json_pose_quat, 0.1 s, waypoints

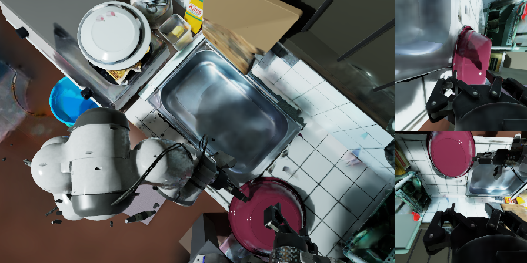R 352 -233 388, 50 0 -87, 0 100 0, 89. L 306 -173 51, 11 -89 -44, 4 -44 90, 88. Camera 303 59 1082, 8 7 -99, 67 -74 0
{"right": {"position": [0.352, -0.233, 0.388], "rotation": [0.256, -0.002, 0.967, 0.000], "gripper": 0.089}, "left": {"position": [0.306, -0.173, 0.051], "rotation": [0.528, 0.847, 0.046, 0.034], "gripper": 0.088}}

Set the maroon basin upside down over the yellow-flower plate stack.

{"left": {"position": [0.298, -0.163, 0.050], "rotation": [0.506, 0.861, 0.044, 0.025]}}
